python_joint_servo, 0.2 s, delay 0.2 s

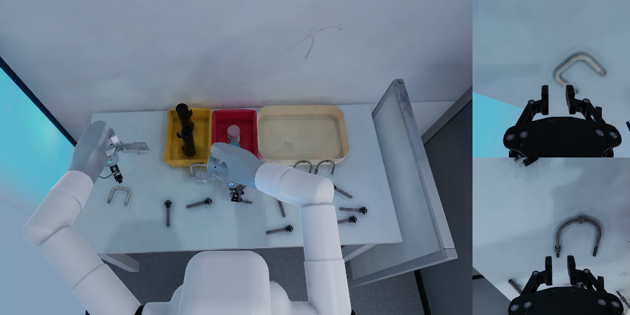R joints 101 -5 -128 -66 67 64 43, 430 -22 61, -4 -20 -98, 99 -17 0, 20. L joints -106 44 133 -62 -35 40 -64, 492 434 88, -3 14 -99, -84 -54 -5, 22. Camera 10 -15 1262, 43 1 -90, 1 -100 0
right.servo_j([1.759, -0.083, -2.226, -1.151, 1.163, 1.113, 0.753])
right.gripper.move(0.020)
left.servo_j([-1.853, 0.763, 2.314, -1.078, -0.615, 0.694, -1.121])
left.gripper.move(0.022)

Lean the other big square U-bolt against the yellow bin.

right.servo_j([1.759, -0.083, -2.227, -1.150, 1.166, 1.112, 0.750])
left.servo_j([-1.802, 0.771, 2.287, -1.037, -0.580, 0.695, -1.150])
left.gripper.move(0.023)
